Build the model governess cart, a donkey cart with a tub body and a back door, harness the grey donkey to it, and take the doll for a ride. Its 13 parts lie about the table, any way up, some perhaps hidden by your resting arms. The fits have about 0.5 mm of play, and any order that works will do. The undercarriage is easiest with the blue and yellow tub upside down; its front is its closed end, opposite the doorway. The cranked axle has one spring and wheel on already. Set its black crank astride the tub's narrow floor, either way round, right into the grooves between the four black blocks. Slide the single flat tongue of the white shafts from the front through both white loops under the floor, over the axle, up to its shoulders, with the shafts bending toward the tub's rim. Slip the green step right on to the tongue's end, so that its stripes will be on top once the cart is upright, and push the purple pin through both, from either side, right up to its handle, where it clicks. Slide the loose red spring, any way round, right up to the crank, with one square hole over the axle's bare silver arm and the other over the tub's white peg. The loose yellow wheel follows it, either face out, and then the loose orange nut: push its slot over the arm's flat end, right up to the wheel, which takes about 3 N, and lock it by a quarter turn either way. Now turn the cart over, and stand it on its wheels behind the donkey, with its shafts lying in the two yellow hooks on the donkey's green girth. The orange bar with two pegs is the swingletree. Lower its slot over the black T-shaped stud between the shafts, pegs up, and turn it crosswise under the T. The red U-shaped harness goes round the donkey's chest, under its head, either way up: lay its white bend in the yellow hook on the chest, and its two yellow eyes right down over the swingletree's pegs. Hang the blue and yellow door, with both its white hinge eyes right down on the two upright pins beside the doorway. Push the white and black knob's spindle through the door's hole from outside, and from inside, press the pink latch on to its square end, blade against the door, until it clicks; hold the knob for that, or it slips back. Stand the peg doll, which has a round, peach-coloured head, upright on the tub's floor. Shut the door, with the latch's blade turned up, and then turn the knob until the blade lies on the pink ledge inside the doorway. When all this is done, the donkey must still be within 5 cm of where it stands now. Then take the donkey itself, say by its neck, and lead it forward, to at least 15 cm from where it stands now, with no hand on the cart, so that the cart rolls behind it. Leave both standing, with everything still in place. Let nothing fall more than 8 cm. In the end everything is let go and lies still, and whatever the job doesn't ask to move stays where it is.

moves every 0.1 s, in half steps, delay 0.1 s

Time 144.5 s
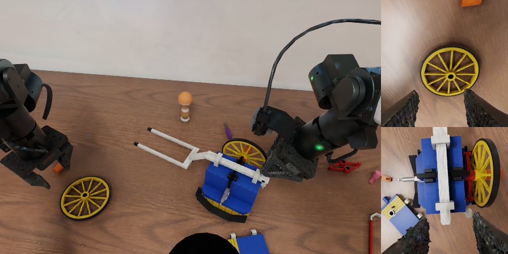C545 R543603326462590521548500588043 L429618325509600504553492585045

L340530448494520517500
L342536444489520515500
L344536443489520513500
L338526450491520513500
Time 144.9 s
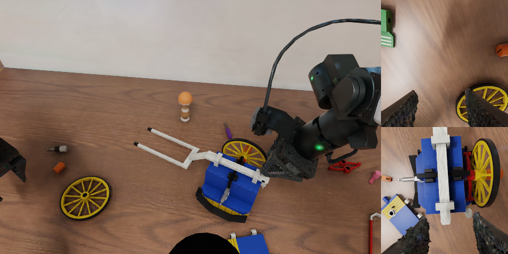C545 R543603326462590521548500588043 L409622321506600505556493583046

L337520454493518513500
L386512463493516513500
L437506468493514511500
L469498475493508509500
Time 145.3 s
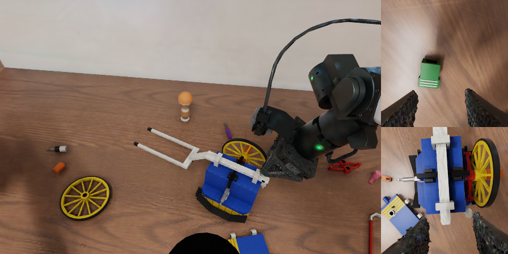C545 R543603326462590521548500588043 L386627316505600504561494579046

L474496479495504509500
L476498478495500509500
L478500478493498507500
L480500480495498507500
